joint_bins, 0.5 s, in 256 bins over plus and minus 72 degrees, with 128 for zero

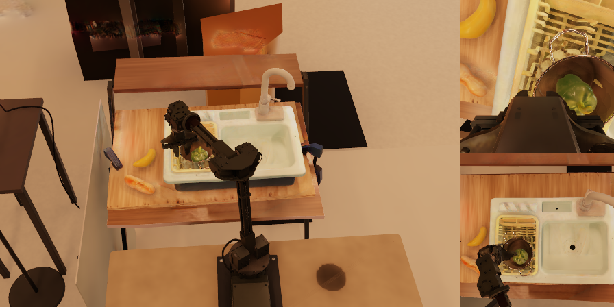R joints 30 10 1 -1 77 15, 302 165 89, 1 0 -100, 25 -97 0, 20. Camera -623 79 1166, 64 -3 -76, -5 -100 0

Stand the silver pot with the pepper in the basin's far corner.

128 128 130 128 126 128 89
